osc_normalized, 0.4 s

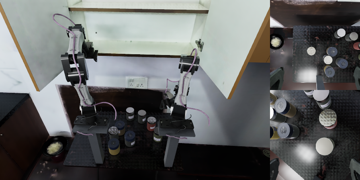R 227 -231 361, 28 47 -84, 50 -82 -30, 90. L 273 304 710, 48 -1 -87, 2 -100 2, 90. Camera -650 -41 1141, 81 4 -58, 5 -100 0

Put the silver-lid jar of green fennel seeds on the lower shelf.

[-0.157, 0.102, -0.506, 0.048, -0.128, 0.163, -1.00, 0.000, 0.000, 0.000, 0.000, 0.000, 0.000, -1.00]
